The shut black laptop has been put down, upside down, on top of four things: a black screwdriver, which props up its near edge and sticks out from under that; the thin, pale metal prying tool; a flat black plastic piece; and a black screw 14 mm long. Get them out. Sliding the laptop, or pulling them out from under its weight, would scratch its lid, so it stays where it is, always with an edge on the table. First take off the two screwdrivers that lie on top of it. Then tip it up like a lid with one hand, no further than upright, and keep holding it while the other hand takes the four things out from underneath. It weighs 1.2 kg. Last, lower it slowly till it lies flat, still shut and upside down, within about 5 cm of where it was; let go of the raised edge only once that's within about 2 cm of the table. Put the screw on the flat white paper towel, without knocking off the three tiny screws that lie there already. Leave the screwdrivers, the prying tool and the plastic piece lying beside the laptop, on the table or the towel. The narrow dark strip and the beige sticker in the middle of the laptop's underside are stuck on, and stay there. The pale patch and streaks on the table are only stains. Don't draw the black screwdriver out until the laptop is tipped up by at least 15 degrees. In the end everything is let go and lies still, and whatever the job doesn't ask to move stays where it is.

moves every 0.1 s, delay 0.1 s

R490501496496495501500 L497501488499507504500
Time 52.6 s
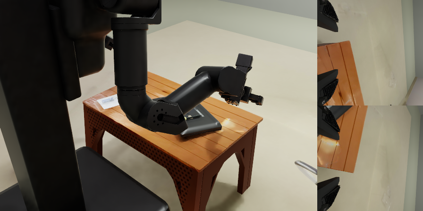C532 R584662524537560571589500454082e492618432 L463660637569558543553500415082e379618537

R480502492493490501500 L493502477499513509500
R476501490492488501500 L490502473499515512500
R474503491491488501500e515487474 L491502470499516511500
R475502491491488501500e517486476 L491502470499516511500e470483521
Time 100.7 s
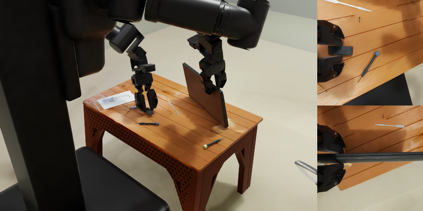C532 R556659536519593532587469539025e556564449 L489696555519591463411500454022e410586593

L500508497
L499506498
L499503498
L499502498
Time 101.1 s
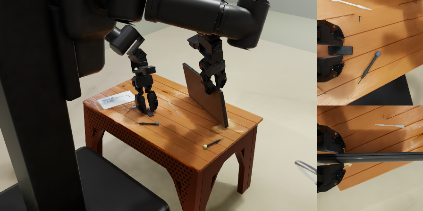C532 R556659536519593532587469539025e556564449 L489697554519591463411500454022e410587592

L499502498
L499502498
L499502498
L499501498
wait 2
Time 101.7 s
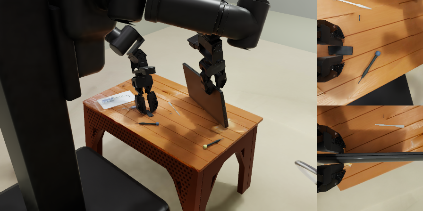C532 R556659536519593532587469539025e556564449 L489698554519591463411500454022e410587592

hold
L500500499500500500539
L500500500500500500539
L500500500500500500534
L500500500500500500517
L500500500500500500505
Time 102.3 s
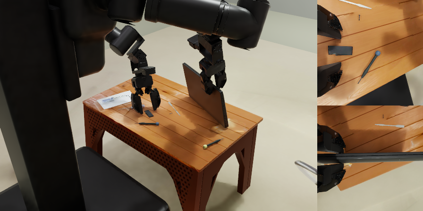C532 R556659536519593532587469539025e556564449 L489698554519591463411500454059e410587592

hold
hold
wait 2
L500498500
L500497500
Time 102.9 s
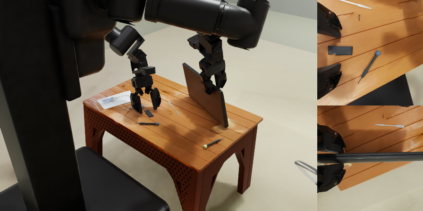C532 R556659536519593532587469539025e556564449 L489698554519591463411500454060e410586593

L508483507
L516469515501501500500
L529475521501502499500
L535490521501503499500
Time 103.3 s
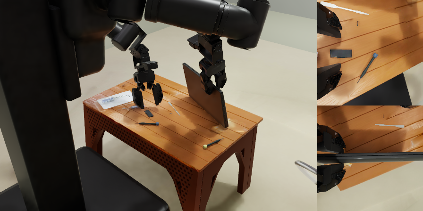C532 R556659536519593532587469539025e556564449 L494690557518591462410500457060e413584593

L535500520
L523499513
L523501513501502500500
L524503514
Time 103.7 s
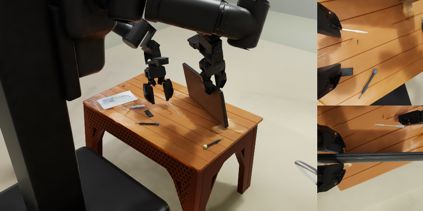C532 R556659536519593532587469539025e556564449 L504691563516591462409499459060e422584590

L527502514501502499500e523507485
L521502513e518507486
L512502506
L508505501
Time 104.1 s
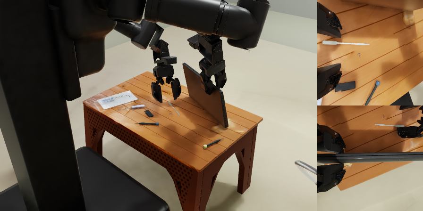C532 R556659536519593532587469539025e556564449 L512692567516591463408501461060e430586586

L507508500500501501500
L507509499
L506507500
L503506500
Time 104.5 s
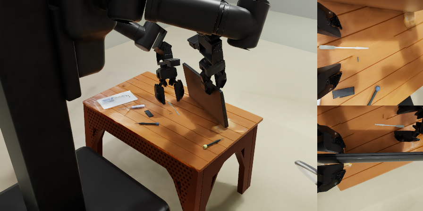C532 R556659536519593532587469539025e556564449 L515695567515592463408500462060e434588582

L503506500
L504506500
L504506500
L502504500
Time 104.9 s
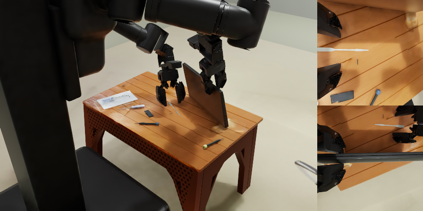C532 R556659536519593532587469539025e556564449 L517697567515592463408500462060e436589579

hold
hold
hold
hold
L501501501500501500460
